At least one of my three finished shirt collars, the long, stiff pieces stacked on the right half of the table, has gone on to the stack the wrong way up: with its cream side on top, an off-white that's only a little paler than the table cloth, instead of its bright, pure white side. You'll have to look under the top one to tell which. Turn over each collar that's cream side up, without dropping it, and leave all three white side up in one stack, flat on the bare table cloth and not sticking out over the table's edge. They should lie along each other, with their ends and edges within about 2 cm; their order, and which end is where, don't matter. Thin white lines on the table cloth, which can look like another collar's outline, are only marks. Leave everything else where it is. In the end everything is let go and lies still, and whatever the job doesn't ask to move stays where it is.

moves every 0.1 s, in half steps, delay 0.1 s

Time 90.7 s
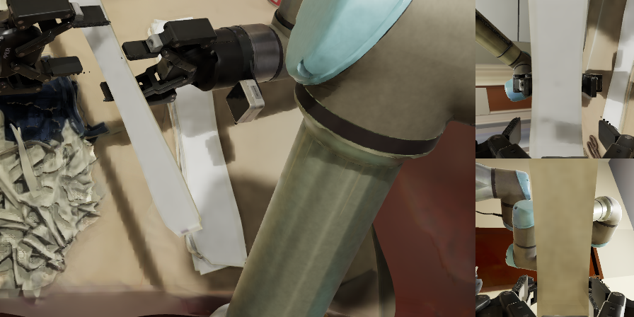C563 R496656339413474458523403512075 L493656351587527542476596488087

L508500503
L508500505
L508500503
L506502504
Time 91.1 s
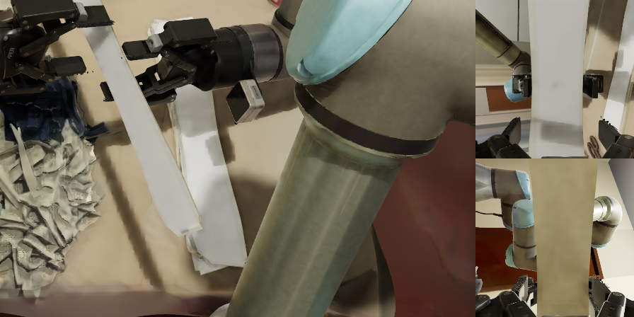C563 R496656339413474458523403512075 L494656351587526542476596489087

L506502502
L506502504
L506500502
L506500502
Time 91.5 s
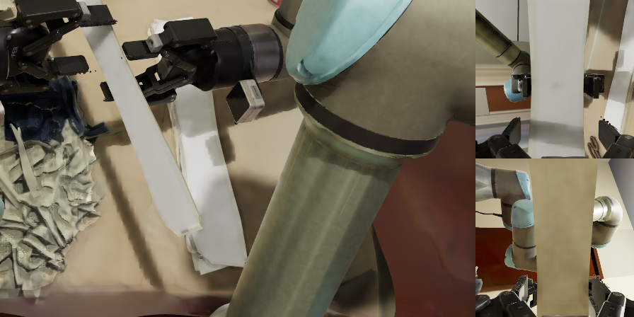C563 R496656339413474458523403512075 L495656352587526542476596488087

L506500502
L504502502
hold
hold
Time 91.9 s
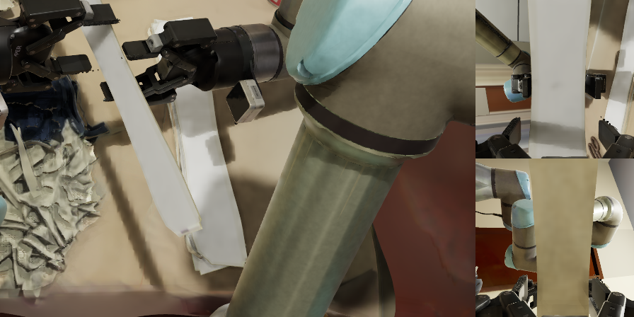C563 R496656339413474458523403512075 L495657352587526542476596488087

hold
L502500500500500500479
L502500500500500500479
L502500500500500500481
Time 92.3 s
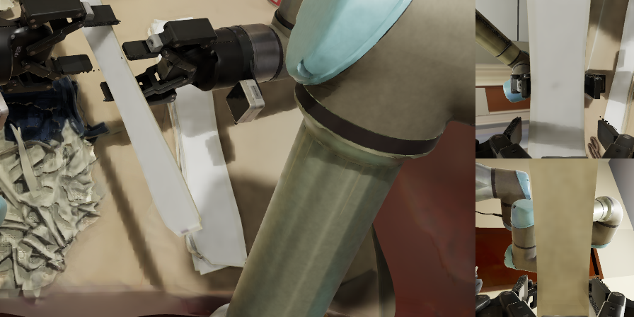C563 R496656339413474458523403512075 L495657352587527542476596488080

L500498500500500500492
L500498500500500500492
L500498500500500500492
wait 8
R500500500500500500514
R502500500500500500513
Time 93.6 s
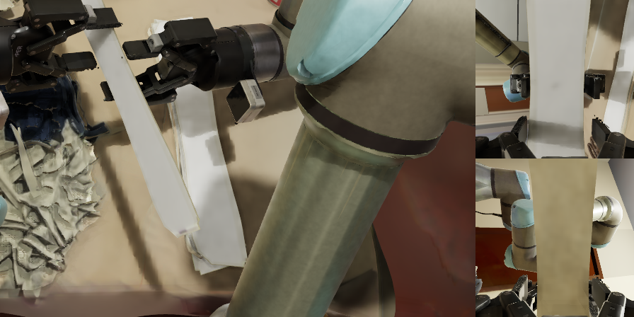C563 R496655339413474458523404512075 L495657352587527542476596488075

R512492505500500500513
R521484510
R541474511505502484500
R552468506510504471500
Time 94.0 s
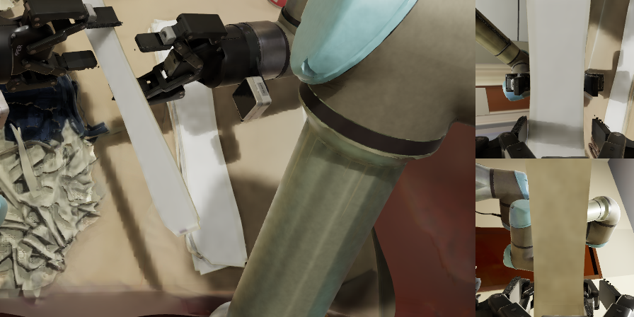C563 R499654341413474458523403512088 L495656352587526542476596489075

R562464503513508459500
R560464500511508459500
R562466503511508459500
R562466503511508459500
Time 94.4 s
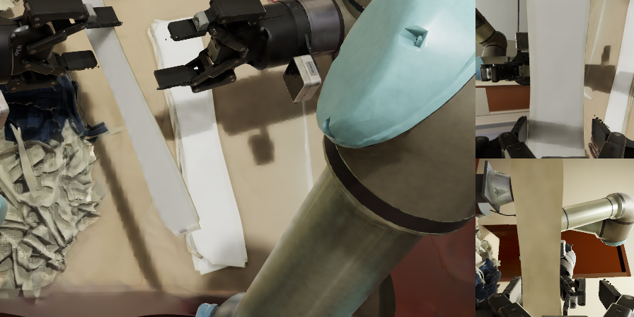C563 R509648341408499461500400504088 L495656352587526542476596489075

R562466503511508459500
R562464501511508459500
R562464503513508459500
R564464503513508459500
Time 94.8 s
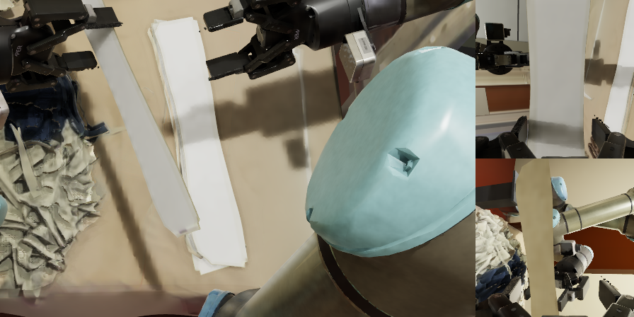C563 R520642342409525466474403498088 L495656352587527542476596488075

R564464505513508459500
R564464503511508459500
R564464505511508459500
R564464503511508459500
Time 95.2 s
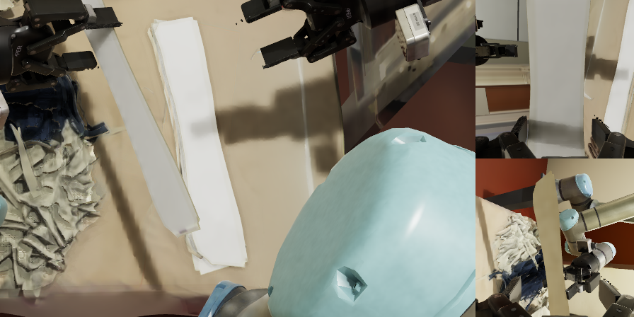C563 R532635342418550474450414492088 L495656352587527542476596488075

R564464505511508459500
R566464503513508459500
R566464503513508459500
R566464503513508459500
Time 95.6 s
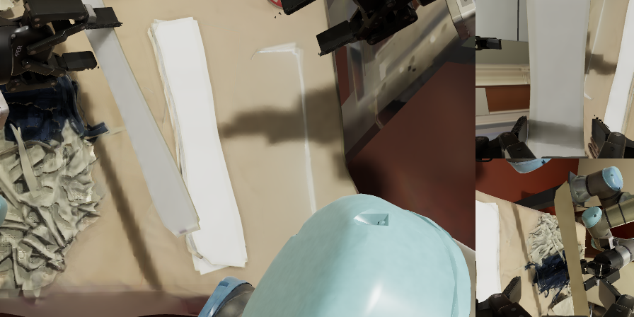C563 R543629343432572482429430489088 L495656352587527542476596488075

R564464503511508459500
R566464505511508459500
R566462503511508459500
R566462505513508459500
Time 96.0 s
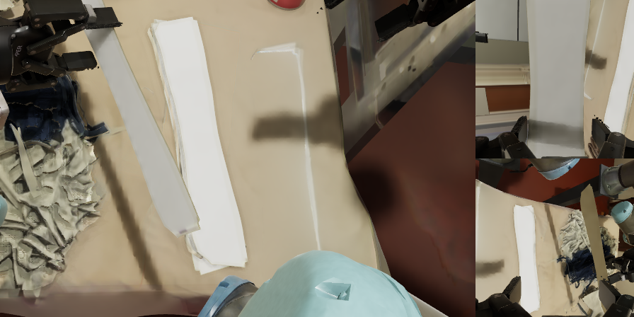C563 R555622343453588491413452489088 L495656352587527542476596488075

R540474501508506475500
R518488501503502488500
hold
hold
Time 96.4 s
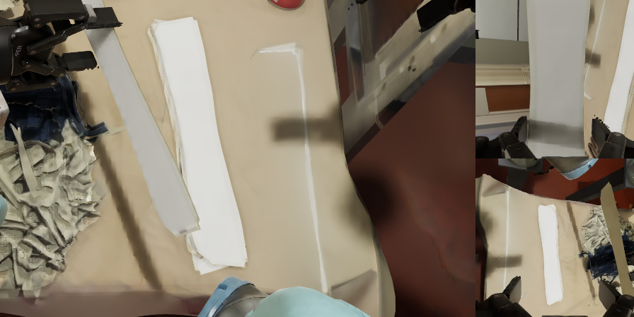C563 R562618343466594496407465490088 L495656352587527542476596488075

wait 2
L502502502
L507510509498500502490
L517518517496500506490
L528528528491500511490
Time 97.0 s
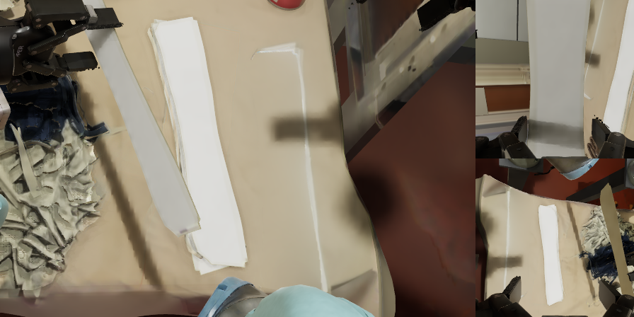C563 R562618344466594496407466490088 L496658353586528542475596487075

L535538537489500515490
L541548543487498519490
L547556546486498521490
L553562546484500525490
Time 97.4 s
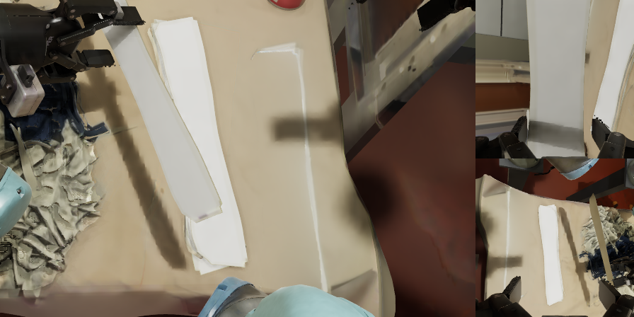C563 R562618344466594496407466490088 L502665359583539540466592481075

L557568544484502527490
L557572542482502531490
L558576536481502535490
L556578530481504537490
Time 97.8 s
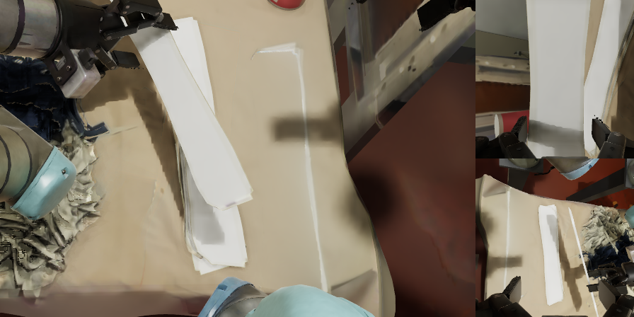C563 R562618344466594496407466490088 L512677367575557534451582471075

L555578522483506539490
L549574516483508539490
L546570507485508541490
L540564501485510541490
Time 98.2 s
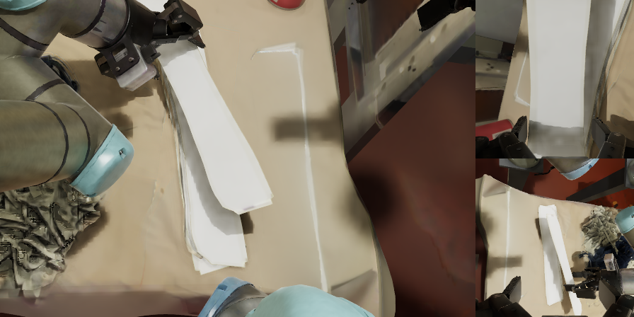C563 R562618344466594496407466490088 L521691371559577524431564465075

L535560492487510543490
L527552488487512541490
L521544484487514541490
L517536481487514539490
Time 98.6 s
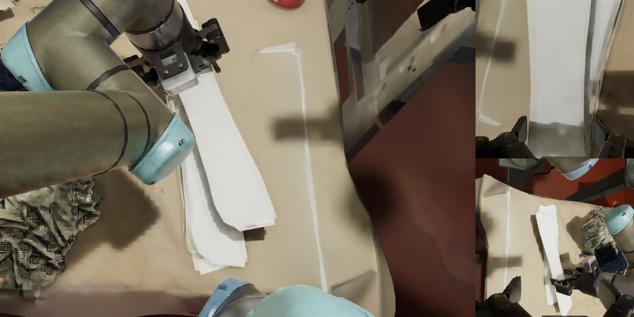C563 R562618344466594496407466490088 L527702370538591514415540466075

L514526479489514537490
L508522476491514535490
L504514478492514531490
L501510480492512527490
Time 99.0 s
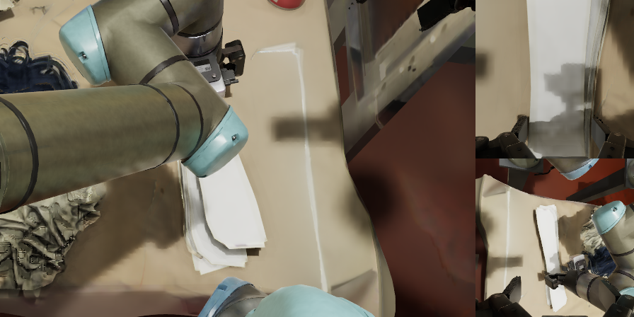C563 R562618344466594496407466490088 L529707366517599505406517472075

L501504482494510524490
L501502484495510520490
L501500488497508514490
L500500494497504508490
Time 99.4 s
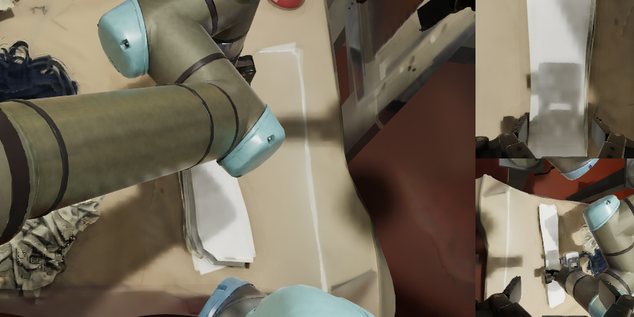C563 R562618344466594496407466490088 L529708363502600500403502478075

hold
hold
hold
hold
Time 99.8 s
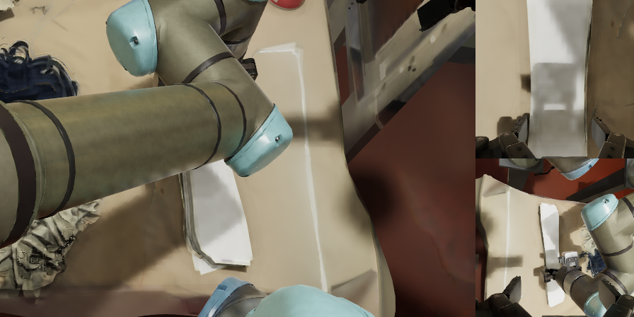C563 R562618344466594496407466490088 L529708362500600500402500479075

hold
L500502500
hold
L500506500
L500506500
L500506500
L500506500
L500506500
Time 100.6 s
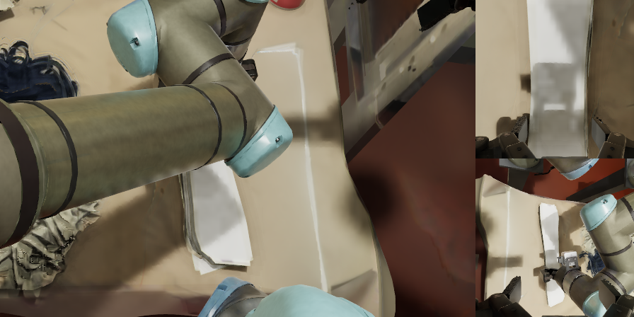C563 R562618344466594496407466490088 L529709362500600500402500479075

L500506500
L500506500
L498508500
L498508498
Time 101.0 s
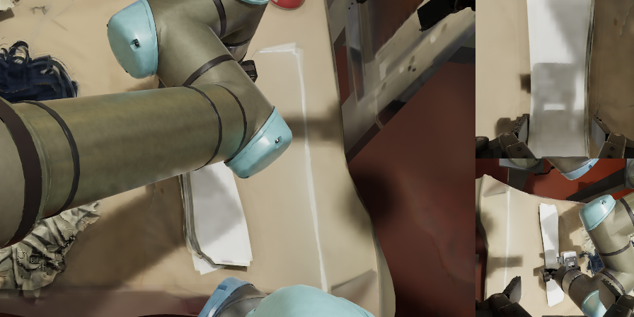C563 R562618344466594496407466490088 L529710362500600500402500479075

L498508498
L500508500
L500508500
L500506500
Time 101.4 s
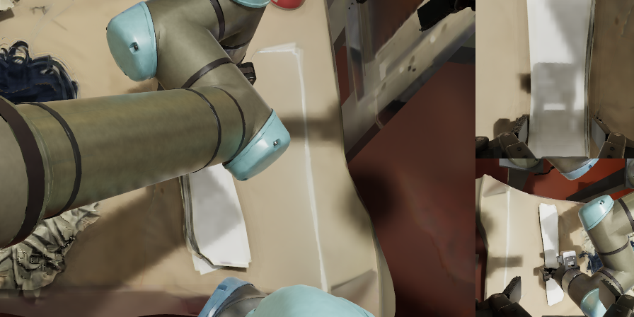C563 R562618344466594496407466490088 L529711362500600500402500479075

L500504500
L498506500
L498506500
L498506500
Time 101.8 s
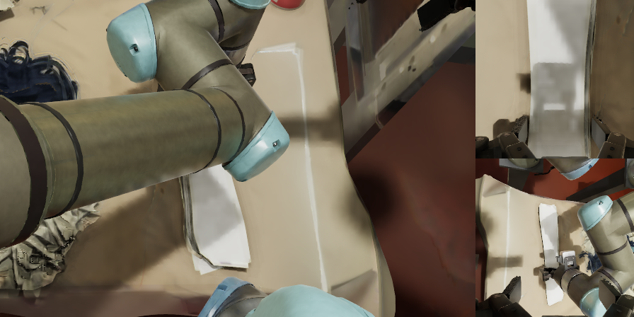C563 R562618344466594496407466490088 L529712362500600500402500479075

L500506500
L500506500
L500506500
L500506500
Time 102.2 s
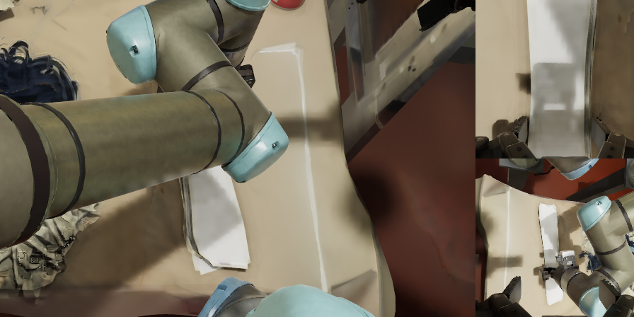C563 R562618344466594496407466490088 L529713362500600500402500479075

L498506500
L498506500
L498506500
L500506500
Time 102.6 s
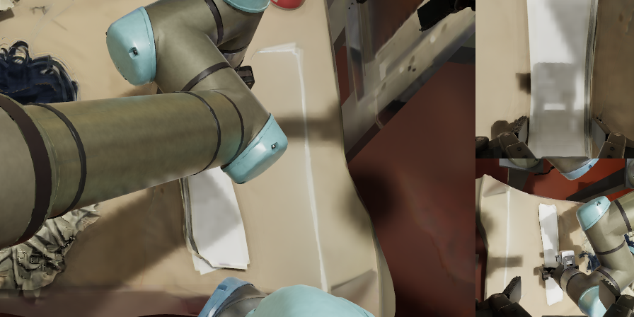C563 R562618344466594496407466490088 L529713362500600500402500479075

L500506500
L498508500
L500500500
hold
hold
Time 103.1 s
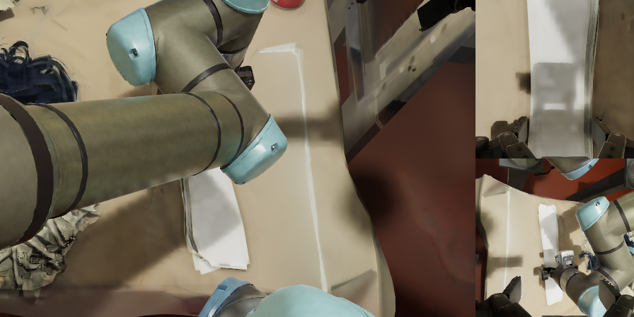C563 R562618344466594496407466490088 L529714362500600500402500479075

hold
L500498500500500500514
L500498500500500500512
L500486500500500500512
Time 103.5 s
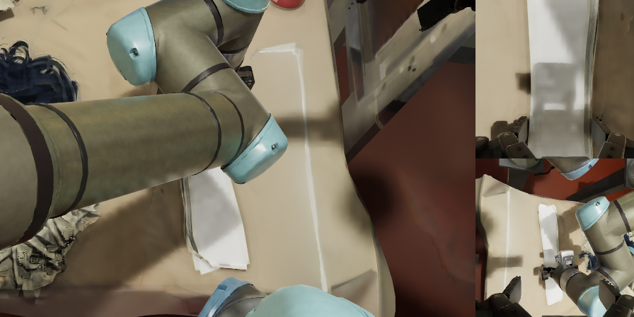C563 R562618344466594496407466490088 L529714362500600500402500479080

L500474500
L500430500
L500394500
L502366500
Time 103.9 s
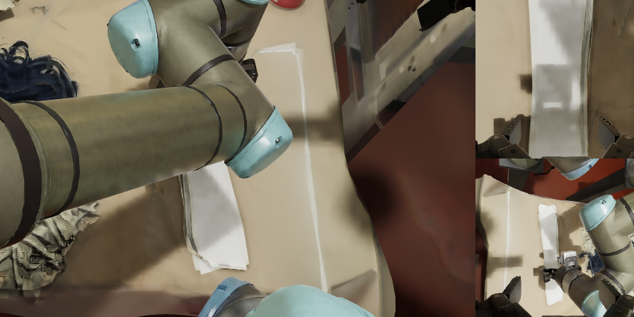C563 R562618344466594496407466490088 L529707362500600499402499479087

L500366500
L500368500
L500366502
L500368502
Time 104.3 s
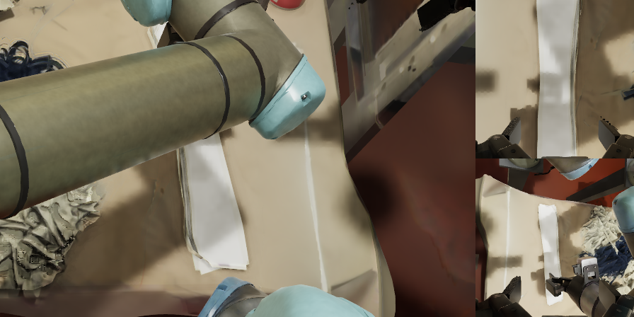C563 R562618344466594496407466490088 L529683362500600499402499479087

L500368502
L500416500
L500462500
hold
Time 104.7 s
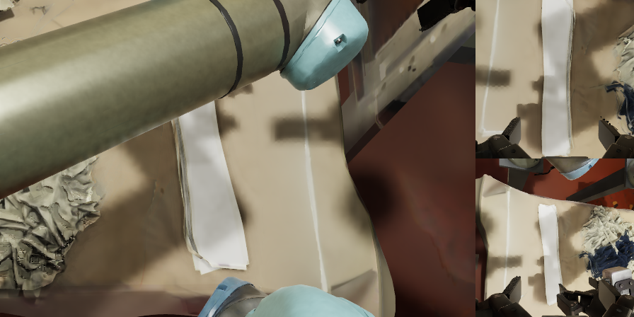C563 R562618344466594496407466490088 L529664362500600500402500479087

hold
hold
hold
hold
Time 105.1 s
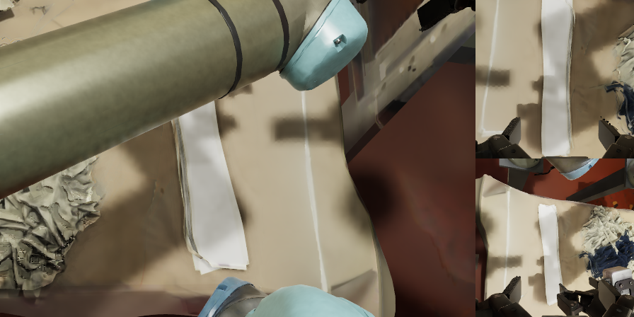C563 R562618344466594496407466490088 L529664362500600500402500479087

hold
hold
hold
hold
